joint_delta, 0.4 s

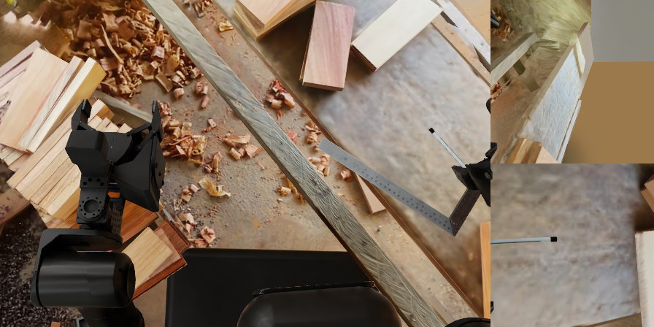R joints 65 -76 -69 -132 -87 73 3, 319 -379 73, 34 20 -92, 50 -87 0, 105. L joints 5 8 10 -156 19 79 -2, 461 225 166, 95 -15 -26, -15 -99 2, 105. Camera 169 54 991, 19 -2 -98, -11 -99 0

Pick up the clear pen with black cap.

R562492459493549496552500
